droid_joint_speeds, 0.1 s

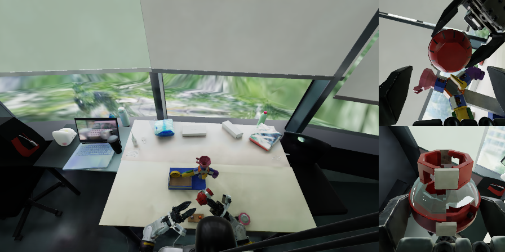R joints -8 -17 11 -14 93 35 30, 251 6 187, 45 76 48, 50 23 -83, 66. L joints 6 36 6 -15 35 -58 -2, 215 67 176, 48 -83 27, 0 -31 -95, 76. Camera -73 66 1016, 70 4 -71, 6 -100 0

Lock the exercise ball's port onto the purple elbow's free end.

[0.07, -0.18, -0.13, -0.15, -0.26, -0.12, -0.20, 0.69, 0.00, -0.01, 0.00, 0.00, -0.01, -0.01, 0.01, 0.06]
